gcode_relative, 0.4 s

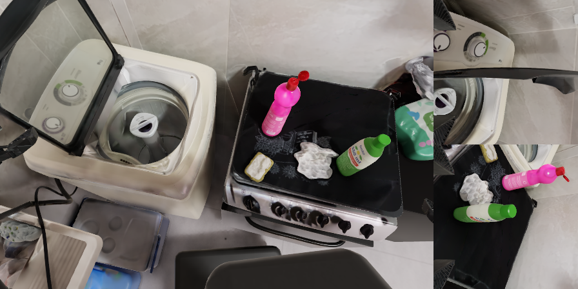R 262 -436 228, 74 31 -60, 38 -92 -1, 108. L 455 577 198, 88 -22 -41, -21 -98 8, 108. Camera 151 60 735, 40 -1 -92, -2 -100 0

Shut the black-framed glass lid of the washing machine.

T2 G91 G1 X-2.1 Y-11.7 Z1.3 A3.4 B-0.4 C0.0 S68.5
